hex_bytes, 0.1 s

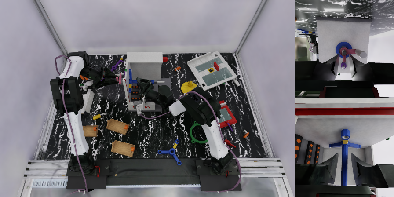R -63 829 601, -87 1 50, -1 -100 1, 41. L -189 816 610, 74 67 -1, -1 2 100, 32. Camera 959, -1 86 52, 100 1 0

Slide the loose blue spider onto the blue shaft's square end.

8338087878147CF80683C8347E97AE8177F87F5A13
